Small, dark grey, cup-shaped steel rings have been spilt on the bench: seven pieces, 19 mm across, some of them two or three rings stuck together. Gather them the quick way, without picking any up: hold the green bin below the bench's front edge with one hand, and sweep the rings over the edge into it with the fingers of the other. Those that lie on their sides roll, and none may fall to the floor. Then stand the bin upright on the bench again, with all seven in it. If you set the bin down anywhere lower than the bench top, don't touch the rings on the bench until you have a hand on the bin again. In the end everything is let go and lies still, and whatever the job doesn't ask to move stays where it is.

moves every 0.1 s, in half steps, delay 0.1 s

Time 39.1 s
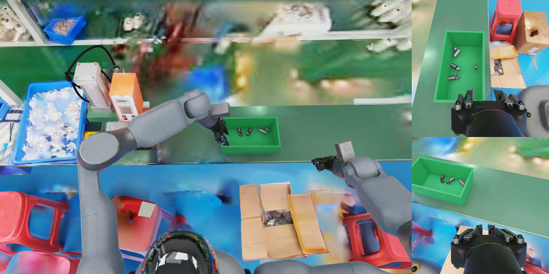C564 R606776361486587548596500528013e615655254 L522776384540592500501500400049e422686329

L507498497
L507496497
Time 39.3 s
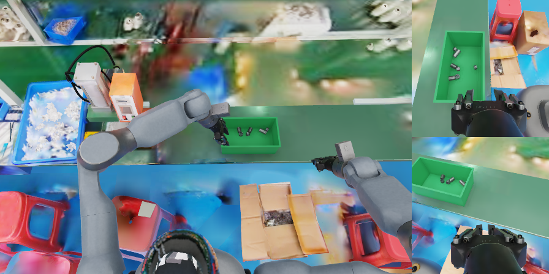C564 R606776361486587548596500528013e615655254 L522776384540592500501500400049e422686329

L505496497
L505496497
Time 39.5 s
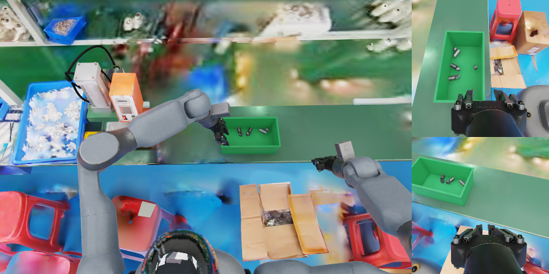C564 R606776361486587548596500528013e615655254 L522776384540592500501500400049e422686329

L507496497
L507498497
L505498497
L505496497
L505496497
done
